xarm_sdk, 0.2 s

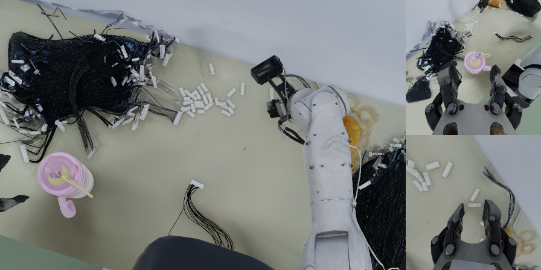R 574 -72 18, 26 32 -91, 77 -64 -1, 43. L 197 384 279, 59 -58 -56, -70 -71 0, 69. Camera 189 5 1282, 19 6 -98, 29 -96 0
right.set_servo_cartesian([574.3, -71.7, 18.3, -179.4, -24.3, 50.0])
right.set_gripper_position(301)
left.set_servo_cartesian([196.8, 384.3, 278.7, -179.8, -55.7, -44.7])
left.set_gripper_position(488)

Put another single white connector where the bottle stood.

right.set_servo_cartesian([574.2, -72.8, 11.3, -179.6, -24.1, 50.1])
right.set_gripper_position(266)
left.set_servo_cartesian([196.8, 384.2, 278.8, -179.7, -55.7, -44.7])
left.set_gripper_position(496)
